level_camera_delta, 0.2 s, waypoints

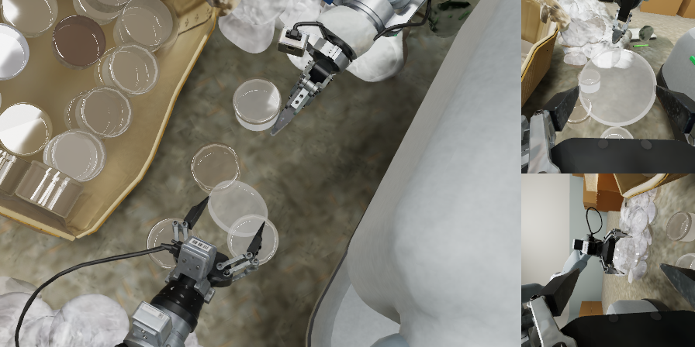R 20 771 242, -60 13 -79, -5 98 21, 101. L -37 821 135, 43 36 83, 90 -11 -42, 92. Camera 1067, 0 97 23, 100 0 0

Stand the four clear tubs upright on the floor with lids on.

R516491525523493504501 L506525497488502508480
